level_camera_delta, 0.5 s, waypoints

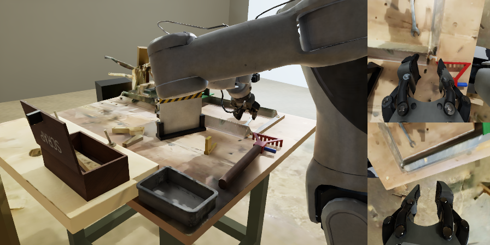R 383 229 1267, -36 91 -21, -50 0 87, 33. L 234 338 925, 36 77 52, 84 -2 -54, 36. Camera 427, 0 37 93, 100 0 0

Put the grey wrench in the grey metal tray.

R500500500500500500501 L545523659452489530499
